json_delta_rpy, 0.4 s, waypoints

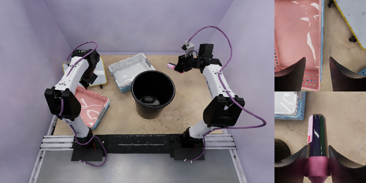R 429 -261 213, 63 49 -60, 52 -84 -13, 41. L 314 314 173, 3 51 -86, 89 -40 -21, 48. Camera -110 10 857, 48 -1 -87, 0 -100 0

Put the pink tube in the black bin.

{"right": {"position": {"x": -15.6, "y": 22.8, "z": 84.9}, "rotation": {"roll": -4.5, "pitch": -8.7, "yaw": 1.8}, "grip": 0.00}, "left": {"position": {"x": 0.1, "y": 0.1, "z": -0.1}}}
